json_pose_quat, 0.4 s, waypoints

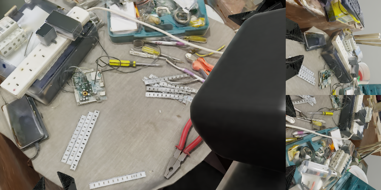R 271 -451 181, 77 29 -57, 37 -93 3, 95. L 346 193 148, 81 -43 -40, -53 -83 -18, 30. Camera 114 161 821, 25 -35 -90, -81 -59 0
{"right": {"position": [0.271, -0.451, 0.181], "rotation": [0.076, -0.870, -0.173, -0.455], "gripper": 0.095}, "left": {"position": [0.346, 0.193, 0.148], "rotation": [0.080, 0.788, -0.278, 0.544], "gripper": 0.030}}

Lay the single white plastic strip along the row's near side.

{"left": {"position": [0.316, 0.166, 0.126], "rotation": [0.107, 0.744, -0.477, 0.454], "gripper": 0.029}}
